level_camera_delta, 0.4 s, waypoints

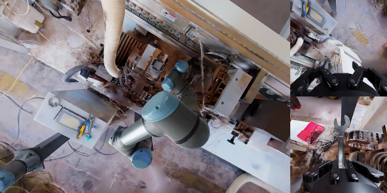R 243 1057 -1, -10 93 -37, -95 3 32, 20. L -835 495 -141, -9 89 46, -99 -3 -14, 88. Camera 1280, 7 99 -8, 100 -7 0

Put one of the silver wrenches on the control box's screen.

R437428423486487517480
